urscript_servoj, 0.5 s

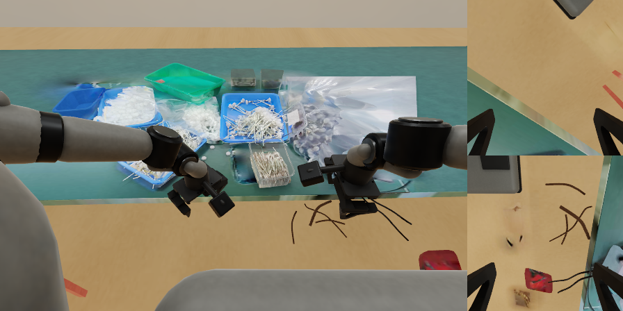R joints -55 72 -74 -141 -7 58 -57, 362 -177 180, 5 0 -100, 100 1 5, 89. L joints -68 51 -92 -106 -20 5 -56, 400 147 97, -2 0 -100, -69 73 1, 90. Torso joints 640. Base. Camera 64 61 621, 70 0 -72, 0 -100 0
servoj([-0.9549, 1.2624, -1.2849, -2.4653, -0.1205, 1.0094, -0.9878]) # right
rq_move(3) # right
servoj([-1.1884, 0.8930, -1.6098, -1.8437, -0.3473, 0.0885, -0.9729]) # left
rq_move(1) # left
set_torso([0.640])
set_base([0.000, 0.000, 0.0000])

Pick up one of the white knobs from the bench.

rq_move(2) # left
set_base([0.025, 0.001, 0.0000])
